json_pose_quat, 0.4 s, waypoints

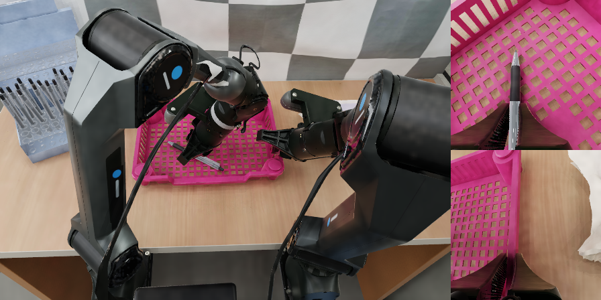R 239 -132 43, 50 34 -80, 4 -93 -37, 7. L 255 48 18, 14 45 -88, 83 -53 -14, 9. Camera -192 1 581, 62 -3 -78, -2 -100 2
{"right": {"position": [0.239, -0.132, 0.043], "rotation": [0.187, -0.948, 0.032, -0.257], "gripper": 0.007}, "left": {"position": [0.255, 0.048, 0.018], "rotation": [0.173, -0.858, -0.452, -0.171], "gripper": 0.009}}

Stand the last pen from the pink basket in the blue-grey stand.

{"right": {"position": [0.237, -0.132, 0.041], "rotation": [0.190, -0.949, 0.033, -0.248], "gripper": 0.001}, "left": {"position": [0.255, 0.048, 0.058], "rotation": [0.172, -0.859, -0.450, -0.172], "gripper": 0.004}}
